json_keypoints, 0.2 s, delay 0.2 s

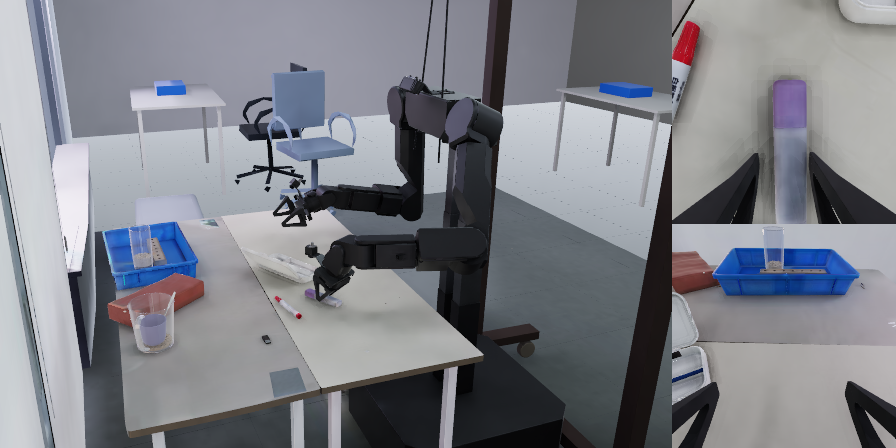R 444 -227 96, 93 1 -36, 2 -100 2, 99. L 441 212 23, 23 -36 -91, -84 -54 0, 39. Camera 936 1691 797, -32 -88 -34, -94 34 0
{"right": {"points": [331.4, -228.7, 138.7, 442.3, -167.9, 94.6, 444.9, -286.7, 97.5]}, "left": {"points": [413.9, 255.0, 132.0, 416.6, 196.4, 23.3, 466.1, 227.9, 23.4]}}

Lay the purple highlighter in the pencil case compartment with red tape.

{"right": {"points": [331.4, -228.6, 138.7, 442.2, -167.6, 94.6, 444.9, -286.5, 97.5]}, "left": {"points": [412.4, 254.0, 131.8, 424.9, 200.7, 23.6, 454.6, 219.6, 23.4]}}
